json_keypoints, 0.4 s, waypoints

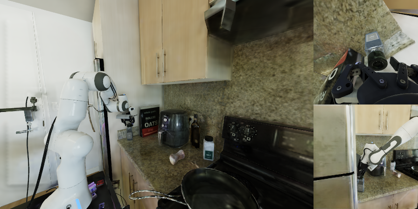R 490 440 154, 24 19 -95, -64 77 0, 75. Camera 27 -647 530, 61 78 -14, 79 -61 -2
{"arm": {"points": [461.6, 417.1, 268.7, 520.0, 403.4, 154.5, 459.6, 476.5, 154.1]}}

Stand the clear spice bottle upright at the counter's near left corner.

{"arm": {"points": [450.2, 407.0, 304.4, 508.1, 393.0, 189.9, 447.6, 465.9, 189.6]}}
